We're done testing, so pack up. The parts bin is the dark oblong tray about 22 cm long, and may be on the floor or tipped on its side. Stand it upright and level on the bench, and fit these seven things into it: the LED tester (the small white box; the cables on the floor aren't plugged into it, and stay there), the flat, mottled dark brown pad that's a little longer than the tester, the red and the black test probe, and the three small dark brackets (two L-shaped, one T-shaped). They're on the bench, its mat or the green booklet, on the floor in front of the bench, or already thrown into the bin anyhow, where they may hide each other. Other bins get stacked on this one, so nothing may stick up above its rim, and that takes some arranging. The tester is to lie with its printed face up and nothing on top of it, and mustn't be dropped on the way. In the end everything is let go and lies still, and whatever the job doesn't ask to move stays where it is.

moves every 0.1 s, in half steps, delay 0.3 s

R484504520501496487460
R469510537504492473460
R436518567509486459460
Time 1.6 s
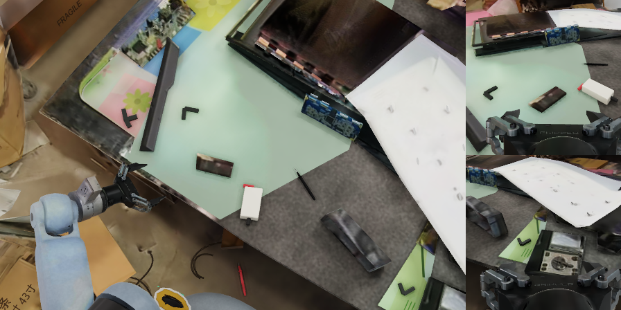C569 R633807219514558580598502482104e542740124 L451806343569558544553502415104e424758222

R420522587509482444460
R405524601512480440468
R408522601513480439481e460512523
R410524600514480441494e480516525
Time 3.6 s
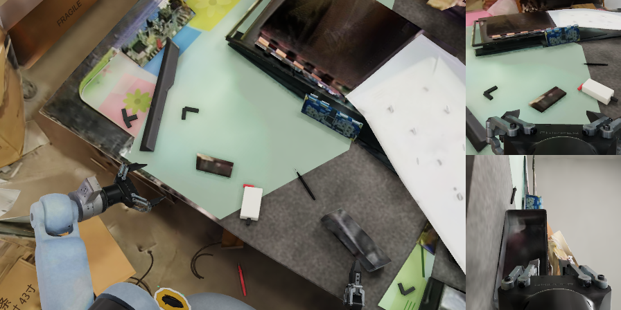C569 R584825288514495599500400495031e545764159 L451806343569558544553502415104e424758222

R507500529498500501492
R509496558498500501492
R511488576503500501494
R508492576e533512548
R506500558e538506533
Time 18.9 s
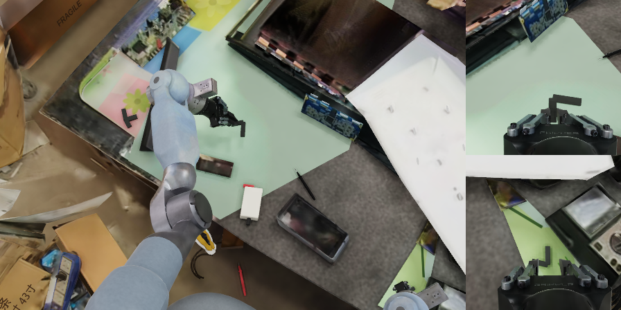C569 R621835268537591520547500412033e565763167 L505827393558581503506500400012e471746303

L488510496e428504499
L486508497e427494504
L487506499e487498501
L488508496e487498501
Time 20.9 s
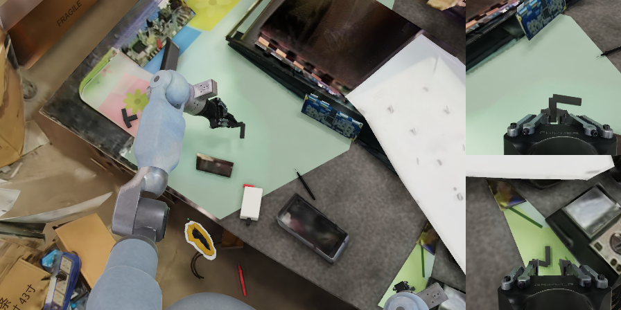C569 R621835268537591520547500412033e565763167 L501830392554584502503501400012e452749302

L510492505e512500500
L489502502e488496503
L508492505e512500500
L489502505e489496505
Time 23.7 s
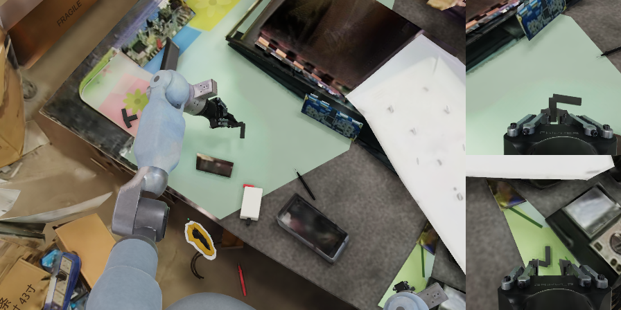C569 R621835268537591520547500412033e565763167 L501830392554584502503500400012e452749302

L495500503
L498498504
L498498504
L498496504
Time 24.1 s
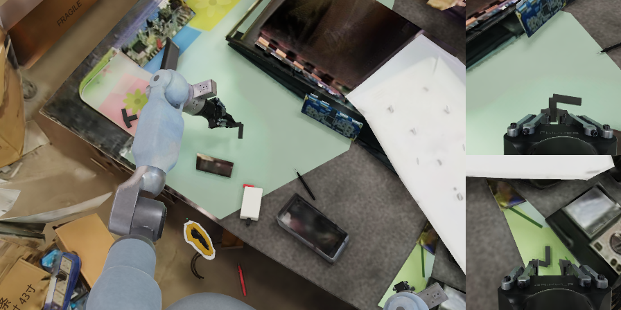C569 R621835268537591520547500412033e565763167 L503829392556583502504500400012e451749301

L499496506
L498498504
hold
L499498503
L499498503
L498498504
L498498504
L499498503
L499498503
L498498504
L498498504
L499498503
L498498504
L498498504
L499498503
hold
L498498504
L498498504
L499498503
L522494474501506502490
L543490444502514506490
L567496415504522510490
L576498404504526510490
L582498395504528510490e486526456
L582498398504526510490e480518468
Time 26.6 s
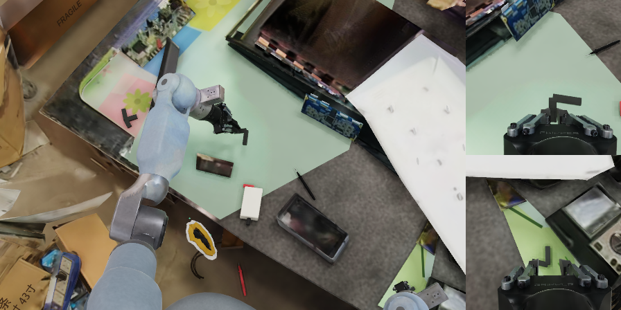C569 R621835268537591520547500412033e565763167 L510828383552585499496501400012e451753296

L575502395506528513490
L578500396505528511490
L584496394504528510490e501506490
L582496395504528510490e498498504
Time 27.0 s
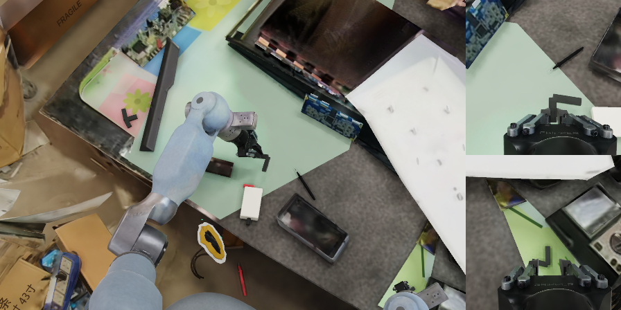C569 R621835268537591520547500412033e565763167 L526828361544589491477502403012e450757289

L574502400505528511490
L575500405504528510490
L560506431502522506490e516492518
L540516458502514503490e504486528
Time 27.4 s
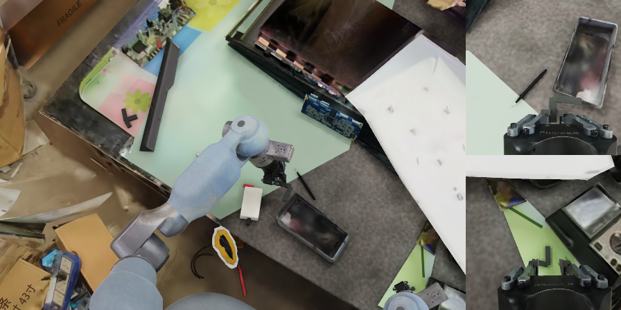C569 R621835268537591520547500412033e565763167 L542829340534593485459501409012e452759287

L506516491503508505490
L501506497
L499498506
L499498503
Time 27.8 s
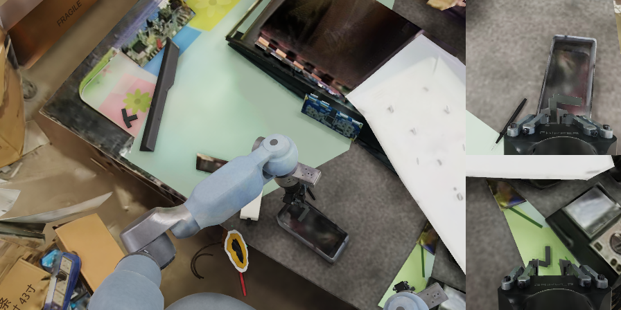C569 R621835268537591520547500412033e565763167 L551832328529594482448500414012e455758289

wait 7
L499506503
L499514503
L499534503
L500548500e494492513
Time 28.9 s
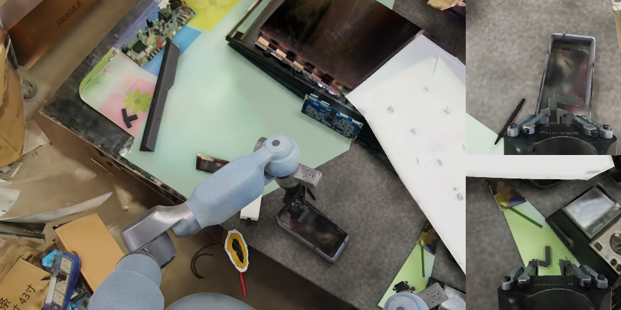C569 R621835268537591520547500412033e565763167 L550832329529594482448500415012e455757290

L500548496e494490516
L490544504
L497534499
L501530497
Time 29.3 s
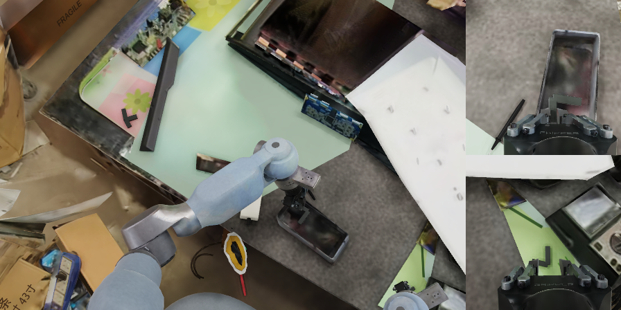C569 R621835268537591520547500412033e565763167 L551839329529594482448500414012e455757290

L502518496500500500514e496494509
L501508497500498500508e491492513
L496502505501500502505
hold
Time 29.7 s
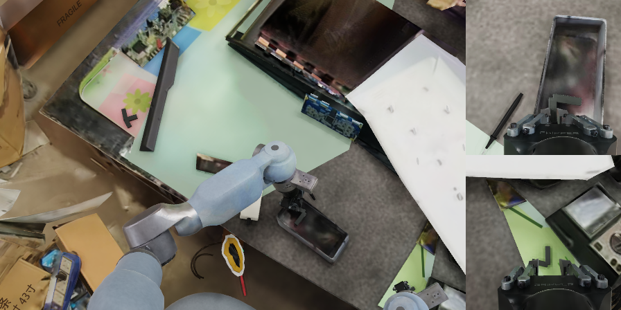C569 R621835268537591520547500412033e565763167 L551845329530594482448500414013e455756291

hold
hold
hold
hold
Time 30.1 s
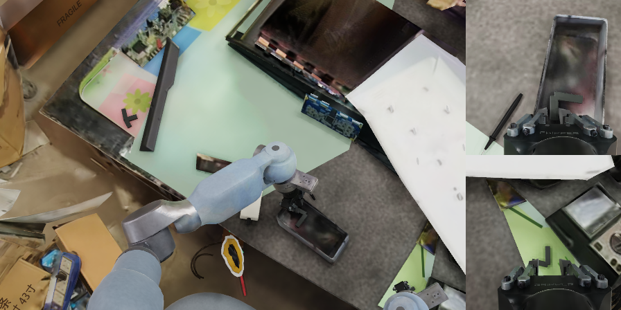C569 R621835268537591520547500412033e566763167 L550845330529594483448500414019e455755293

hold
R505514504500498500500
R510530508500496500500
R517542508e549486502
R520548509e556482507
R519540504
R509532504
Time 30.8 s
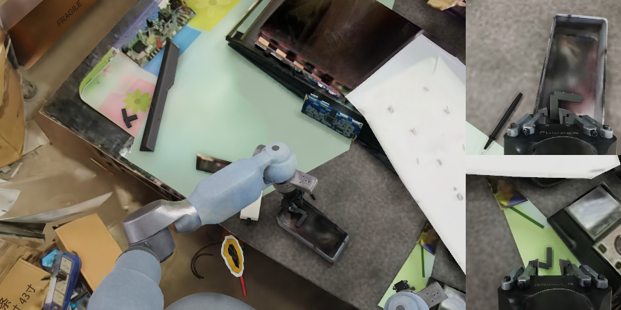C569 R623840270537591522548501412033e569762168 L550845330529594482448500414019e455755293

R506516501499500498468e534486502
R501504502499500498468e543482496
R501500502499498498479
R499500503500498500492
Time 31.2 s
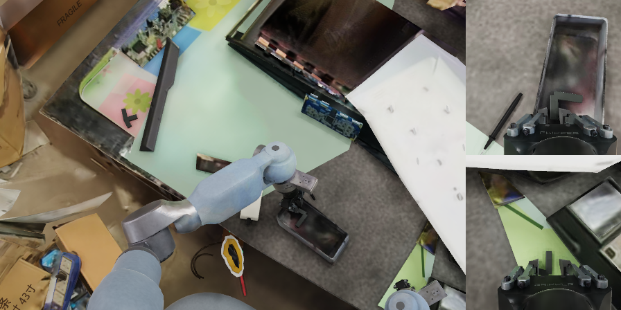C569 R626846271537590521548501412021e576760169 L550845330529594482448500414019e455755293

R500500500500500500492
R500500500500500500492
hold
hold
